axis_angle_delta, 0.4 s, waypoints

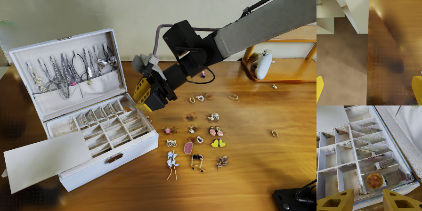R 265 -18 78, -21 83 -52, 98 19 -9, 30. L 270 445 304, 46 -1 -89, 0 -100 1, 94. Camera -119 -15 453, 69 -10 -71, -9 -99 4

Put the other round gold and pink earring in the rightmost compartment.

right position: 3.8 -9.3 1.9; rotation: -0.87 -0.22 -0.45 27.4; gripper: 3.8
left position: 0.0 0.0 0.0
